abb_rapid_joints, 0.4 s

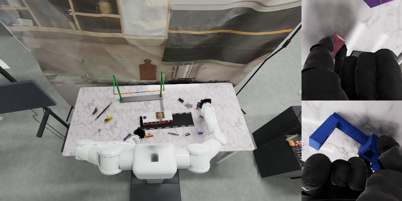R joints -55 -50 48 -45 -54 2 8, 580 -473 15, 10 19 -98, -88 47 0, 30, tips 0 -141 199, -8 -168 189, -12 -132 120, 20 -127 119, 24 -145 107. L joints 57 -36 7 -116 82 36 -31, 299 118 6, -1 -1 -100, 97 -24 -1, 12, tips -6 147 204, -2 161 189, -15 134 118, 3 130 110, 11 131 104. Camera -185 2 1382, 52 1 -85, -2 -100 -2
T_ROB_R: MoveAbsJ [-54.8,-49.5,47.9,-44.9,-54.1,2.3,7.6], vmax, fine, tool0;
T_ROB_R: g_MoveTo 29.9;
T_ROB_R: Set_thumb [-0.4,-140.8,199.4];
T_ROB_R: Set_index [-8.2,-167.5,188.9];
T_ROB_R: Set_middle [-11.7,-132.1,120.2];
T_ROB_R: Set_ring [20.0,-127.1,119.3];
T_ROB_R: Set_little [24.1,-144.6,107.2];
T_ROB_L: MoveAbsJ [56.5,-36.2,6.6,-116.3,81.9,35.8,-31.4], vmax, fine, tool0;
T_ROB_L: g_MoveTo 11.9;
T_ROB_L: Set_thumb [-6.1,147.4,204.0];
T_ROB_L: Set_index [-2.5,160.5,188.8];
T_ROB_L: Set_middle [-14.8,134.4,118.0];
T_ROB_L: Set_ring [3.3,130.2,109.5];
T_ROB_L: Set_little [11.1,131.3,104.3];

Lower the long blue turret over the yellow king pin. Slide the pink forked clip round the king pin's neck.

T_ROB_R: MoveAbsJ [-55.6,-47.4,48.4,-49.2,-53.1,2.9,10.4], vmax, fine, tool0;
T_ROB_R: g_MoveTo 0.0;
T_ROB_R: Set_index [-8.2,-167.6,188.9];
T_ROB_R: Set_ring [20.0,-127.1,119.4];
T_ROB_L: MoveAbsJ [55.5,-34.7,6.2,-119.1,82.0,35.2,-33.2], vmax, fine, tool0;
T_ROB_L: g_MoveTo 0.0;
